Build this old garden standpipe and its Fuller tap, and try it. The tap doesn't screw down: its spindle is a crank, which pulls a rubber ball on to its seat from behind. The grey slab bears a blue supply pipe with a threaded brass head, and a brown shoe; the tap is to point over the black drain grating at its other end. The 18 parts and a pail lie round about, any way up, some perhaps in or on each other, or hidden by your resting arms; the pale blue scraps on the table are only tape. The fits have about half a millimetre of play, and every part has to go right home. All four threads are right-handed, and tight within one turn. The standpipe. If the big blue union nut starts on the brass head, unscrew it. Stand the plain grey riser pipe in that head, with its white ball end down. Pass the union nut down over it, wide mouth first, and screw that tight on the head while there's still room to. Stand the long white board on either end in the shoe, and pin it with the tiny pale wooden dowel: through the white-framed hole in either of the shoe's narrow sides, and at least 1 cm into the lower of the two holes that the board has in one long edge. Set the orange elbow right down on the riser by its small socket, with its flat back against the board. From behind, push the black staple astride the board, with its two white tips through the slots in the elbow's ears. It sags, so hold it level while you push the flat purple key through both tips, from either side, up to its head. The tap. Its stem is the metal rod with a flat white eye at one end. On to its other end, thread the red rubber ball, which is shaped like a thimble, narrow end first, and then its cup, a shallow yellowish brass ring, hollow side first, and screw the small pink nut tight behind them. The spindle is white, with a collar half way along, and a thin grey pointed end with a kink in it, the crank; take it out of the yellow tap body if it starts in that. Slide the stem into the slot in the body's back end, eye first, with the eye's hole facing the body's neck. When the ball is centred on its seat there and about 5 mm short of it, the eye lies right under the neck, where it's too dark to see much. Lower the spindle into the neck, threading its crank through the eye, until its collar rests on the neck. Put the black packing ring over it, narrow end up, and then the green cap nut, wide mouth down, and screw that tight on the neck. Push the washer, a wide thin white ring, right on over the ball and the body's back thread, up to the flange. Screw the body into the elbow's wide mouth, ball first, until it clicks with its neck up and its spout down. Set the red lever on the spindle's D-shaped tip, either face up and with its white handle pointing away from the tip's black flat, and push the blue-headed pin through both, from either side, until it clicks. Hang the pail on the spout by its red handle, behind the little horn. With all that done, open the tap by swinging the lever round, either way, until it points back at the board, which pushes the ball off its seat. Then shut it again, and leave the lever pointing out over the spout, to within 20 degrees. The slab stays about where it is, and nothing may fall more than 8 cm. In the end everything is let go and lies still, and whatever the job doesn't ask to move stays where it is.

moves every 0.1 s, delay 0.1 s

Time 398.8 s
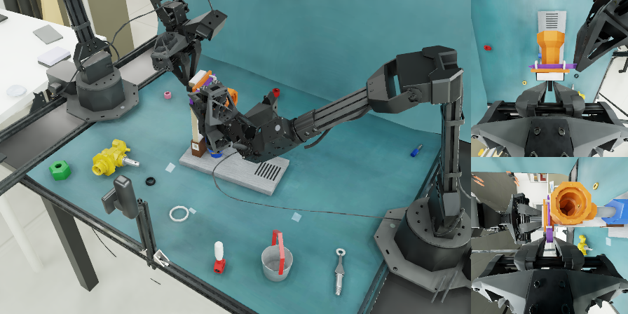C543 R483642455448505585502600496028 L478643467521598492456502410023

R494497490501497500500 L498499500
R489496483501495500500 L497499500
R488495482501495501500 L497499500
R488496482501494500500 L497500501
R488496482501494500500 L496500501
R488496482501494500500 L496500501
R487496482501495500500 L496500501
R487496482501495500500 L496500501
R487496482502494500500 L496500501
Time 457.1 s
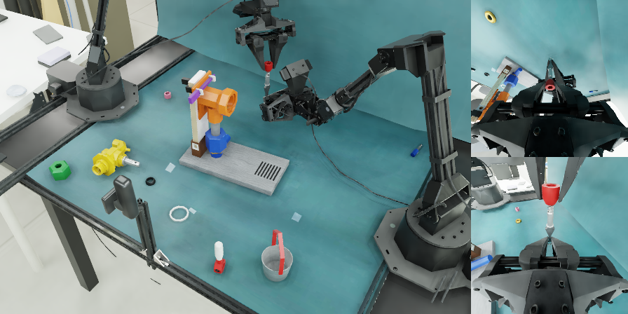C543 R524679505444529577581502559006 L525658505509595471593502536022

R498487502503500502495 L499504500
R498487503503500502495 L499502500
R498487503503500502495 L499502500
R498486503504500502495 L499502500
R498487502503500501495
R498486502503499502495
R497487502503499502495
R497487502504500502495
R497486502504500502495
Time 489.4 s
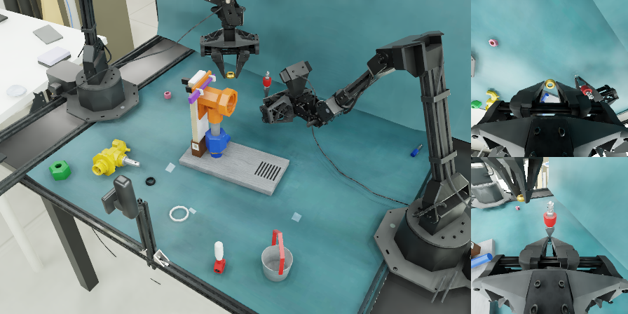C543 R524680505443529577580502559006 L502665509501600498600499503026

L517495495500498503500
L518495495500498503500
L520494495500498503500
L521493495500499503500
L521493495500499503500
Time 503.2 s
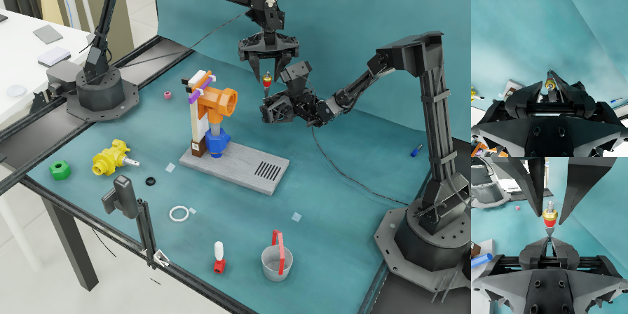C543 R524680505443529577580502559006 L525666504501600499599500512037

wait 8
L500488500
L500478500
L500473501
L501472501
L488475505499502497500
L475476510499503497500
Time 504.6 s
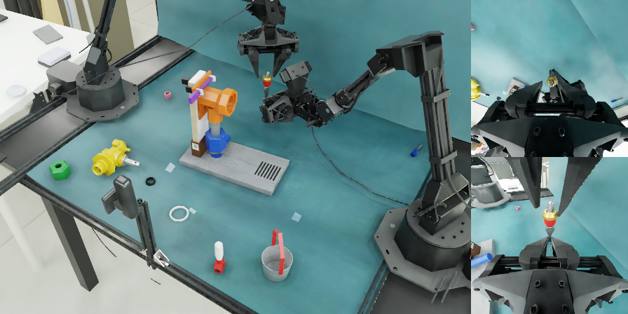C543 R524680505443529577580502559006 L523661505498600499599502511037

L466486513500503497500
L463498516500502498500
L472502512
L475504511500502499500
L474505511
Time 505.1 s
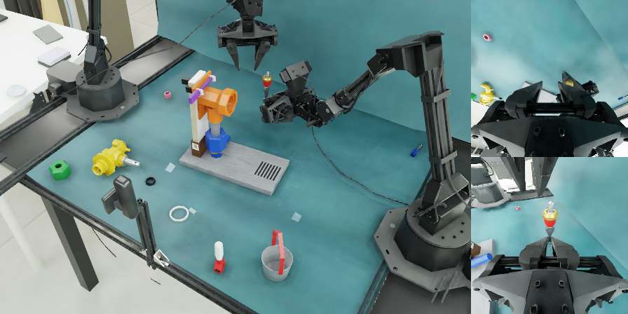C543 R524680505443529577580502559006 L509660509499600499600501506037

L474505512500502499500
L476505512
L478505511500501499500
L479504510
L477505510500502499500
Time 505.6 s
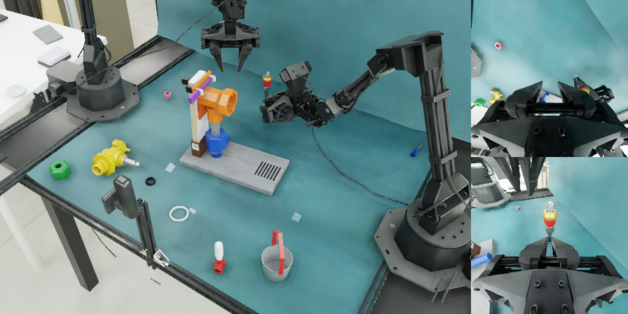C543 R524680505443529577580502559006 L498663513500600499600501503037

L475507510
L475507511500502499500
L476508511
L477507510500501500500
L479507509500501500500
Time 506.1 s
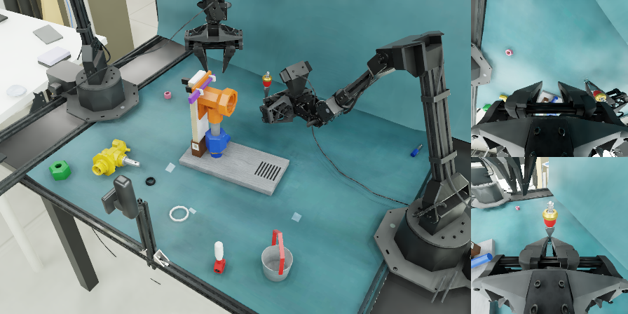C543 R524680505443529577580502559006 L488666516500600499600500499037

L477508510501502500500
L476509510
L474510510500502501500
L475509510
L477509510500501501500
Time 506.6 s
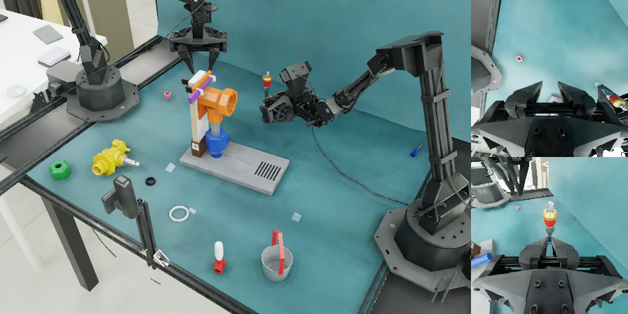C543 R524680505443529577580502559006 L479669519500600500600500495037

L478509508
L477509509500501500500
L476510509500502500500
L474511510
L472512511500502501500
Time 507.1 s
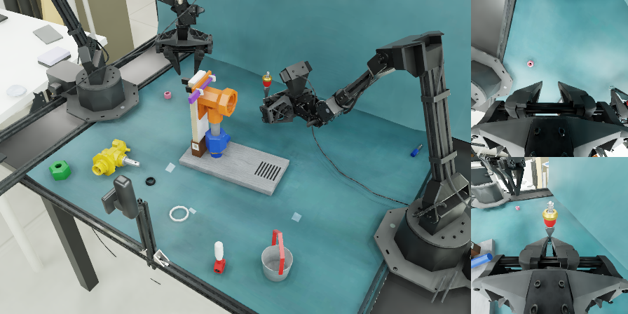C543 R524680505443529577580502559006 L467673523501600500600499492037

L470514511
L471515510500502502500
L475514509
L480511507
L485512506500500501500
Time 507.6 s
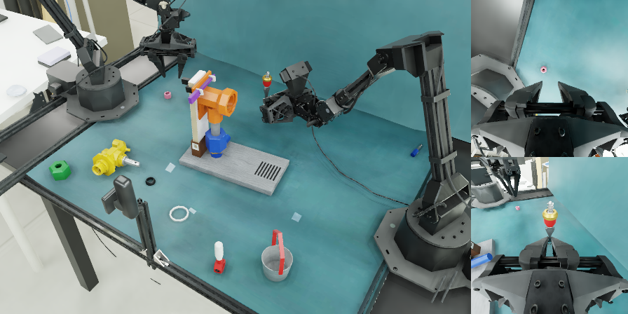C543 R524680505443529577580502559006 L456677527501600500599499489037

L488513504
L491512503
L494509502
L496509502
L497510501
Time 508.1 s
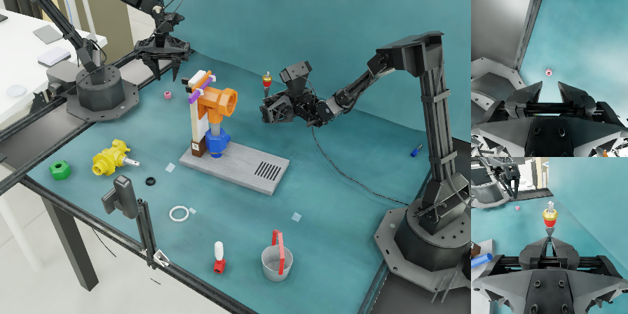C543 R524680505443529577580502559006 L454680528502600500599498488037

L498512501
L497513501
L496512501499500503500
L497509501
L497507501
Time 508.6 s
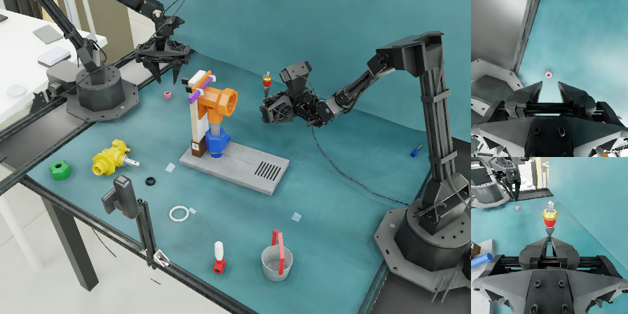C543 R524680505443529577580502559006 L454683528502600501599498488037

L497506501
L497505500
L496505500
L496505500
L497505501
L497505500
L497505501
L497505501
L497505500
L497505500
L497505500
L497505500
L497505500
L497503500
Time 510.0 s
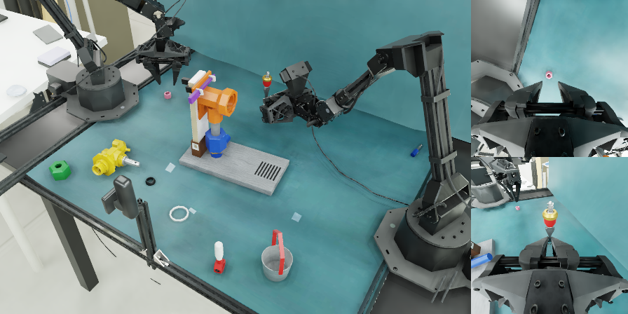C543 R524680505443529577580502559006 L453684528501600500599499488037

L499502501
L499502500
L498501500
L498501500
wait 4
L500510500
L499517500500499501500
L500517500
L500515500
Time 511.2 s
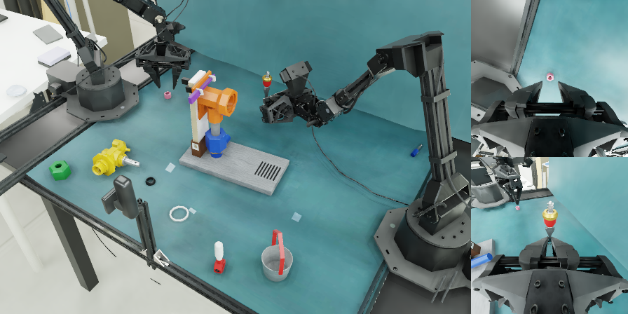C543 R524680505443529577580502559006 L453688528500600500599500488037

L500513500
L500512500
L500510500
L500509500
L499509500
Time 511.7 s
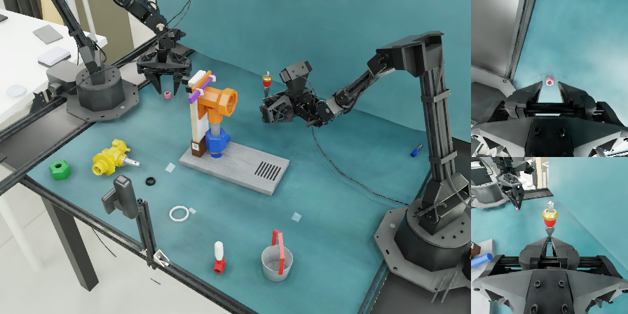C543 R524680505443529577580502559006 L453693528500600500599500488037

L500509500
L499507500
L500504500
hold
hold
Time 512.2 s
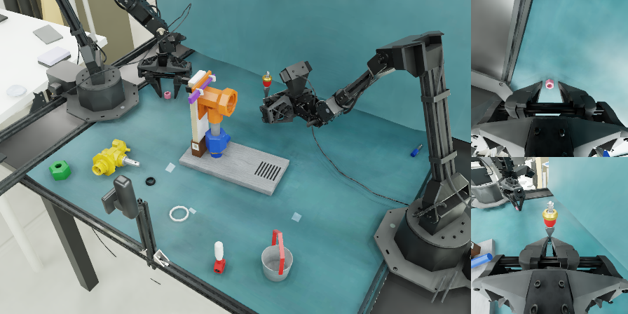C543 R524680505443529577580502559006 L453696528500600500599500488037

hold
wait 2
L499500500500500500494
L499500500500500500494
L500500500500500500489
L501500500500500499489
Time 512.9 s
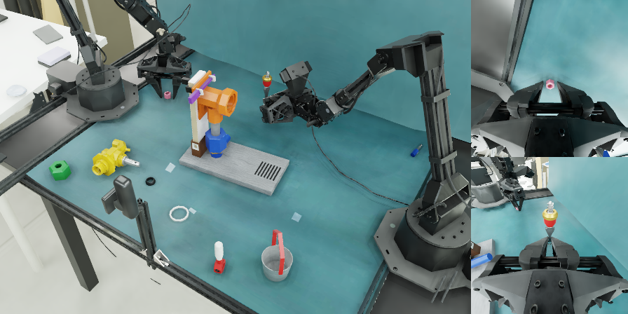C543 R524680505443529577580502559006 L453696528499600500599501489031

L501500500500500499489
L501500500500500500489
L501499500500500500490
L501499500500500500491
L501499500500500500494
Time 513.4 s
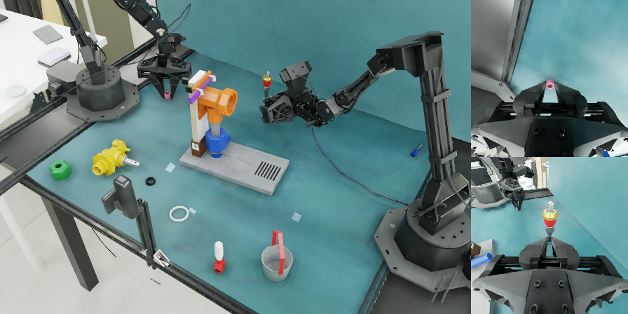C543 R524680505443529577580502559006 L453696528500600500599500489018

L500500500500500500494
L501499500500500500504
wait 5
L501492500
L502484500
L509477499501499498500
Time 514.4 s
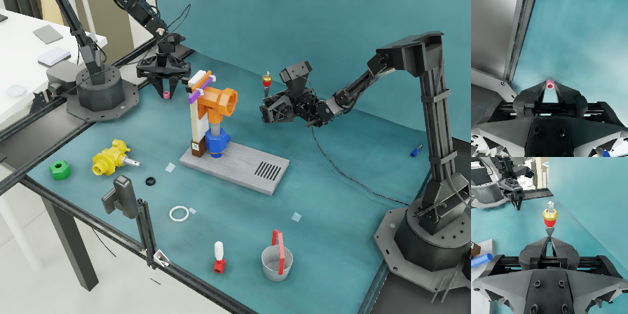C543 R524680505443529577580502559006 L452694528498600499599502489018

L515475498501497498500
L527472493500496498500
L537470490500494498500
L537475490500495498500
L531482491500497499500
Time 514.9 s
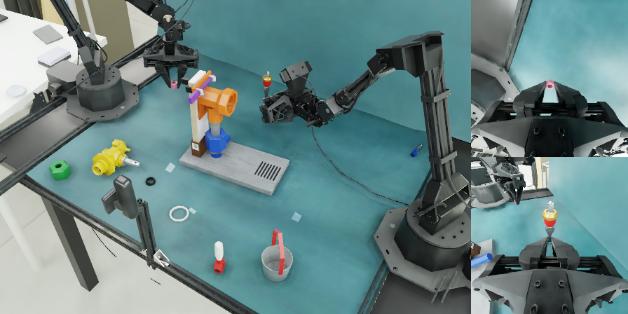C543 R524680505443529577580502559006 L462683525499600500600501497018

L528485492499497499500
L528484492499496499500
L528484492500496499500
L528484491500497499500
L526485491500497499500
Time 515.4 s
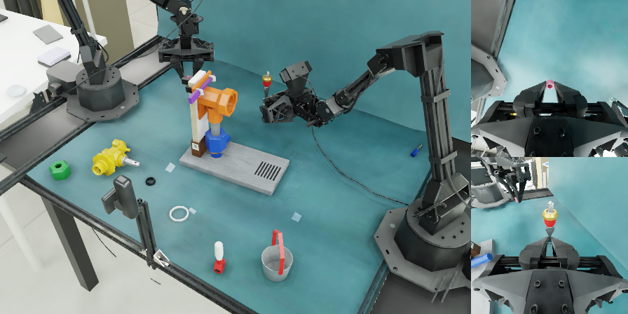C543 R524680505443529577580502559006 L472678522498600499600502504018

L525486493500497498500
L525485493499497498500
L527484492499497498500
L529483491500496498500
L528482490500496499500
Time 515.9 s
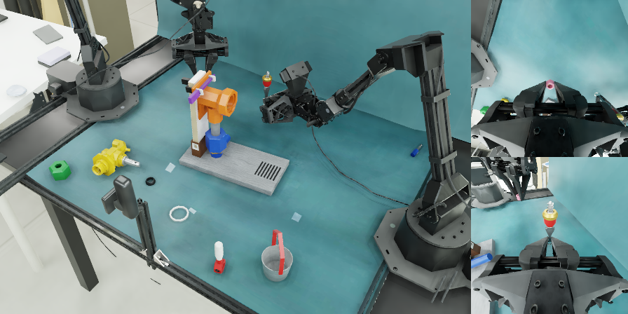C543 R524680505443529577580502559006 L482673519499600499599502511018

L527483491500497498500
L525484492500497498500
L525484493499497498500
L526483492499497498500
L527482491499496498500
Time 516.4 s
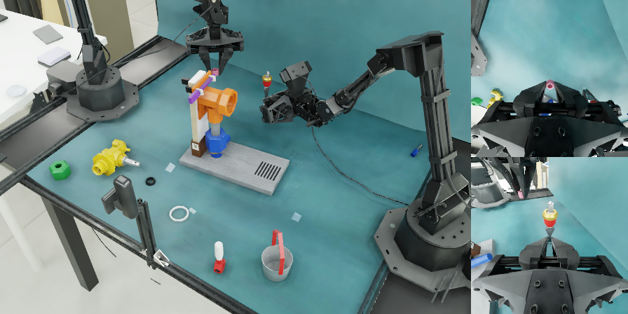C543 R524680505443529577580502559006 L491668516498600498599502517018

L529481490500496498500
L527481491500497498500
L526481491500497498500
L525482492500497498500
L525482492499497498500
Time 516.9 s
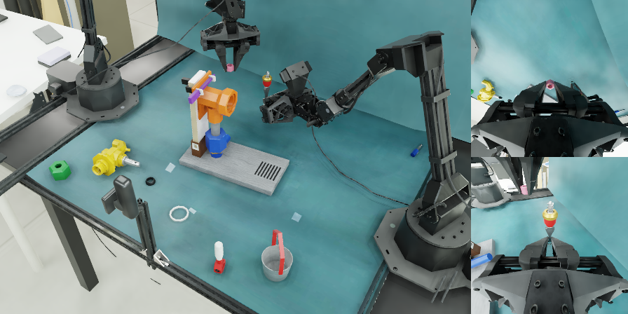C543 R524680505443529577580502559006 L502662513498600498597503524018

L525481491499497498500
L527479491499496497500
L527479490500496497500
L527478490500497497500
L529477489499497497500
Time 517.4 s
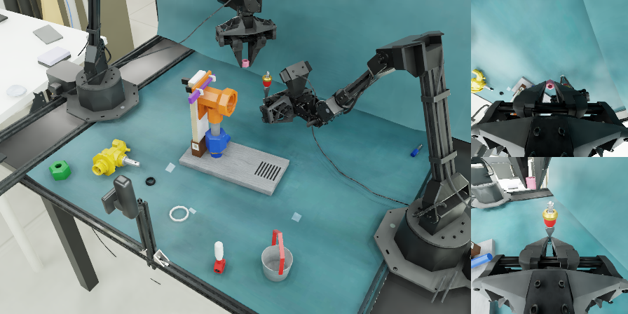C543 R524680505443529577580502559006 L512657510498600497595503530018

L529478490499496497500
L527479490499496497500
L522481491500497497500
L518486492500498498500
L515489493499499497500
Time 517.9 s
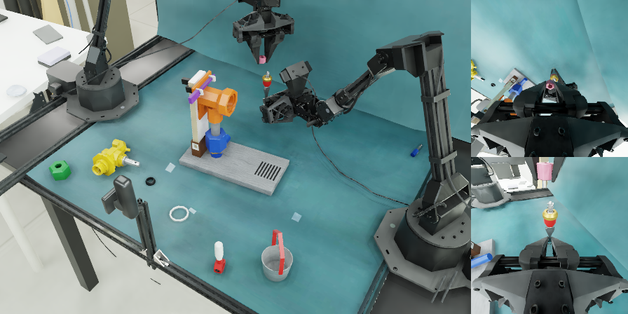C543 R524680505443529577580502559006 L522653506497600497593503536018

L513490495499499497500
L509492496499499497500
L505494497500500497500
L503497497500500497500
L503498497500500496500
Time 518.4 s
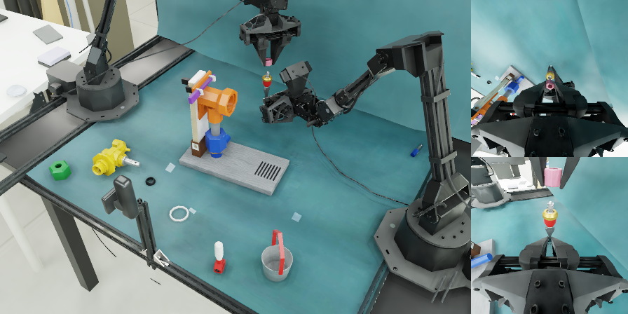C543 R524680505443529577580502559006 L525654506497600497593504537018

L501499497
L500496498
L500493498
L500492499
L500492499
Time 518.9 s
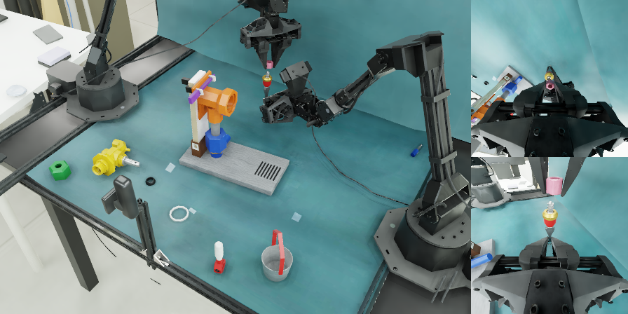C543 R524680505443529577580502559006 L525656505499600497593503537018

L500492498
L500492498
L500492498
L500491499
L500491499
L500491498
L500491498
L500491498
L500491498
L500491498
L500491499
L500491499
L499494498502501500500
L498497496504502501500
L499496496503502500500
L501494496
L502495499
L502497500
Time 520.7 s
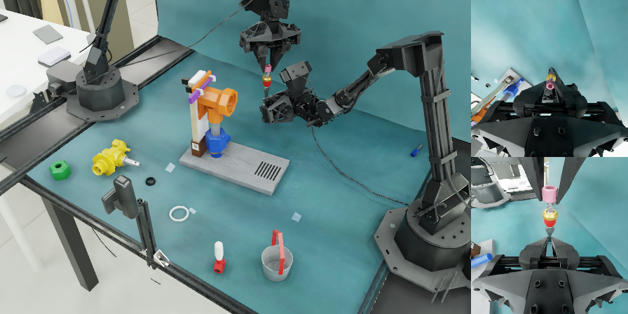C543 R524680505443529577580502559006 L525659504496600500593504536018

L501498500
L501496500
L500494500
L500493500
L500493500
L501493500
L500493500
L500492500
L500492500
L501492500
L500492500
L500492500
L500492500
L500492500
L501492500
L501493500
L499490499
L499486499
L499486499
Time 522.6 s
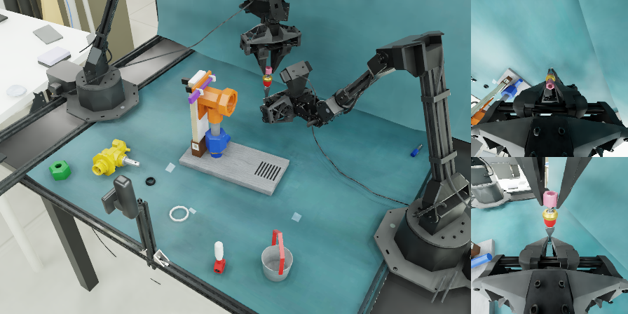C543 R524680505443529577580501559006 L525660505495600501593504536018

L500487499
L501491500
L502494500
L503494500
L502493500
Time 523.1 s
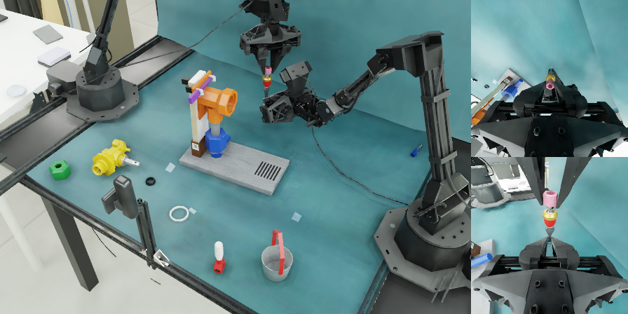C543 R524680505443529577580502559006 L525660504496600501593504535018

L501493501
L501493501
L501493501
L500493500
L500493500
L500494501
L500494501
L500494501
L500494501
L500494501
L500494501
L500495501
L500497501
hold
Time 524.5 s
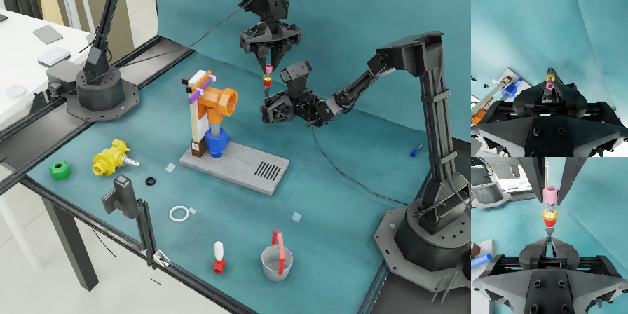C543 R524680505443529577581502559006 L525659504497600500593502535018

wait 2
L499498502
L498496502500499501500
L499497502
L500498501
L502498501
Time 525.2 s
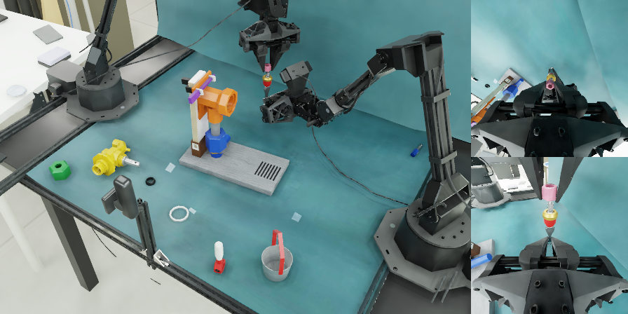C543 R524680505443529577581502559006 L524658505496600501593504536018

L502498500
L503498500
L503498500
L503498500
L503498500
L503498500
L502499500
hold
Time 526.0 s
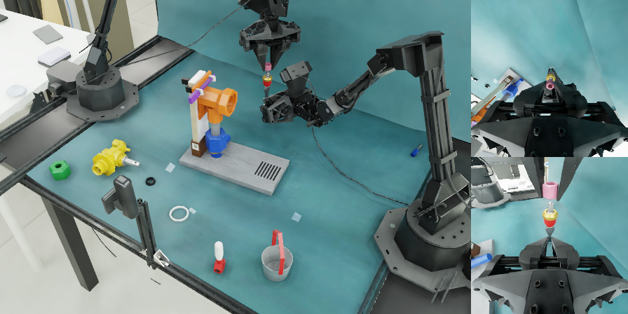C543 R524680505443529577581502559006 L525657505497600500593503536018

hold
hold
L501500499499500499500
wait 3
L499503499
L499506499
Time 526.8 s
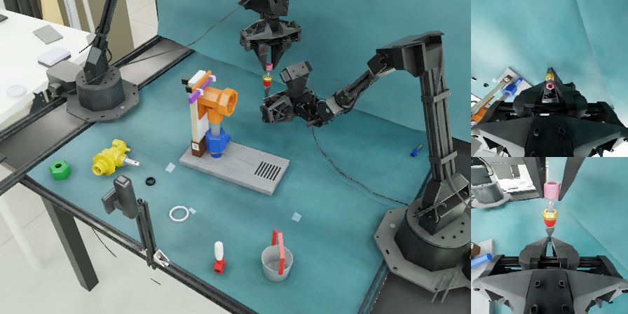C543 R524680505443529577581502559006 L525657505498600500593502536018

L499505499
L498504499
L498503499
L498502500
L498502499
L498502499
L498502500
L498502500
L498502500
L498502500
L498502500
L498503500
L499501499
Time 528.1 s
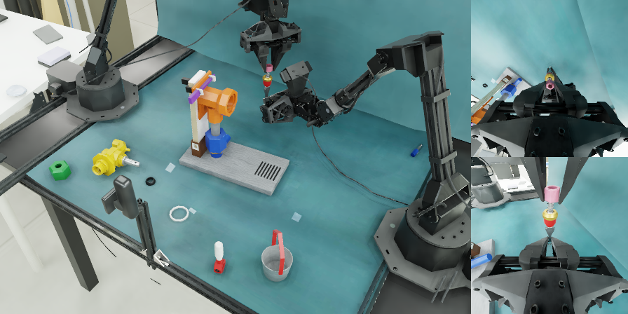C543 R524680505443529577581502559006 L525659505498600500593502536018

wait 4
L499501499
L498501498
L499501499
hold
L499501499
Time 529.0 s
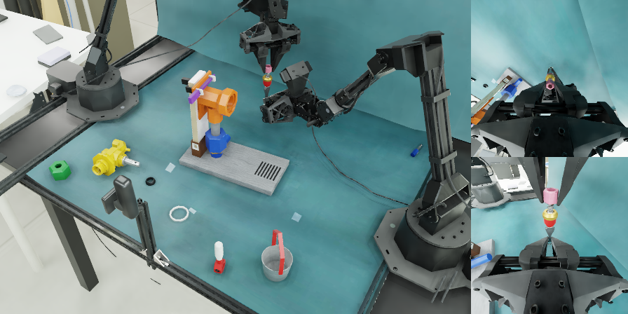C543 R524680505443529577581502559006 L525659505497600500593503536018

L499503498
L500502498
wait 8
L500502499
L500505499
L499505499
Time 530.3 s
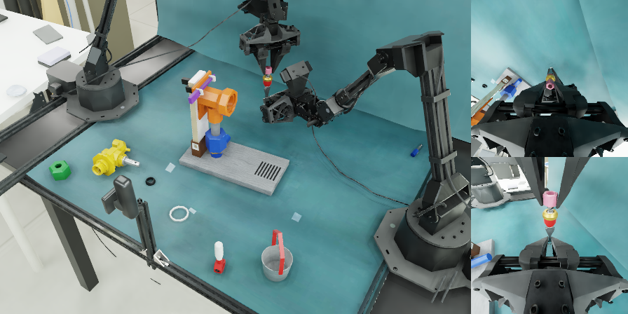C543 R524680505443529577581502559006 L525660505498600499593502536018

L499503500
hold
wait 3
L499502499
L499502499
L500503500499524500500
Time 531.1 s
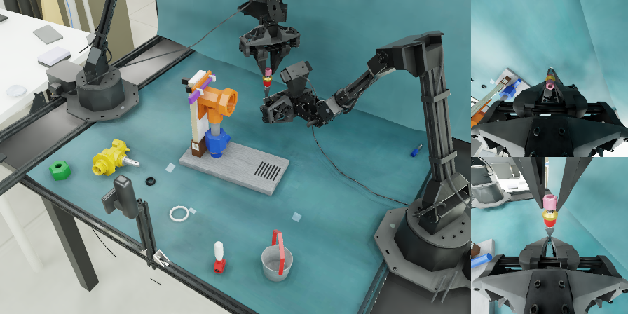C543 R524680505443529577580501559006 L525661504498600499593502536018

L500502500499548499500
L500502500499561499500
L500502500499563499500
L500502500498564500500
L500501500498564500500
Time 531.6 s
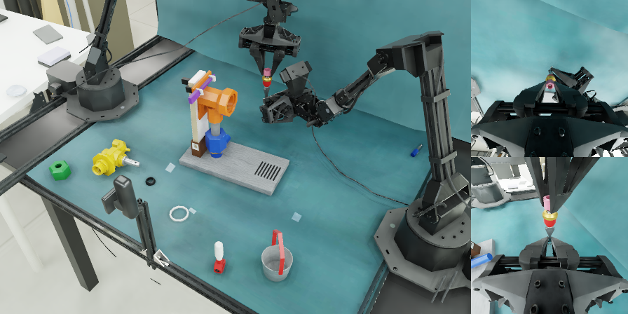C543 R524680505443529577580501559006 L525661504499600499591501458018

L501502500498564500500
L502502500498563499500
L502502501499563499500
R502500501 L502502501499563499500
L502502500499539500500
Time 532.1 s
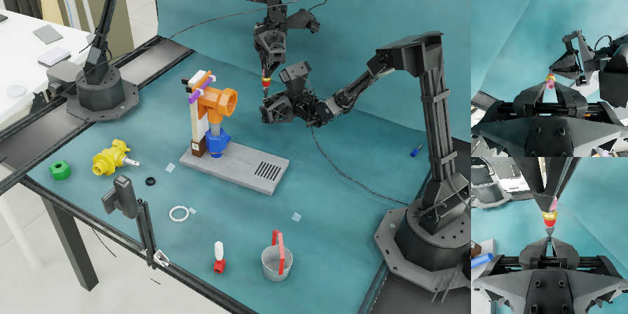C543 R524680504442529576580501560006 L524661504498600499499499400018

L502502500499516500500
L502502501500504500500
L502502501
L502502501
L502502501
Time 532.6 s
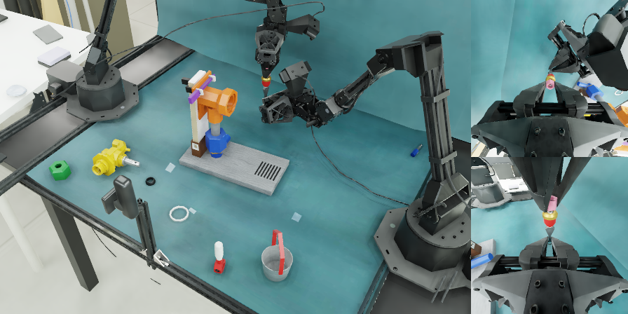C543 R524680504442529577580501560006 L524661504498600499485499401018

L502502501
L502502501
L502501501
L502502500
L502502500
L502502500
L502502500
L502501500
L502502500
L502503500
L502503500499518500500
L502503500499536500500
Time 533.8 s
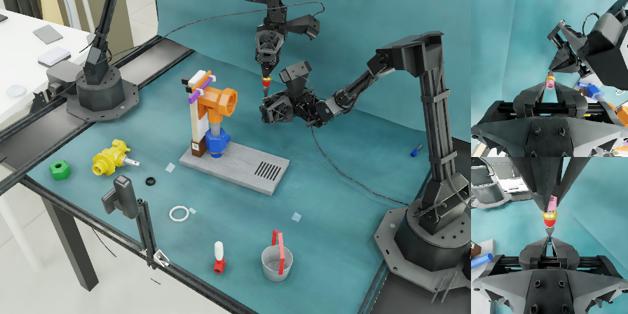C543 R524680505443529577580501560006 L525661504499600499477499403018

L501503500498545500500
L501502500498547500500
L501502500499529500500
L501502500500511500500
L501502500
